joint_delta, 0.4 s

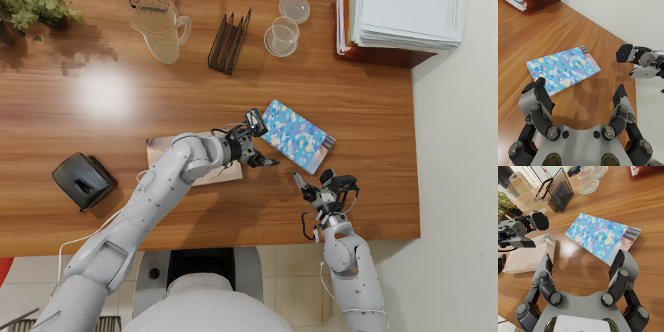R joints -127 -54 104 -125 -36 0 14, 366 -296 148, 89 26 -37, 13 -93 -33, 111. L joints 57 -91 -52 -74 52 -29 -36, 439 -168 150, 23 -90 -37, -87 -36 33, 111. Camera 303 16 921, 9 -16 -98, 3 -99 16

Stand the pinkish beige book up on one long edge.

R505498491509494500494499 L500497503512506498509499
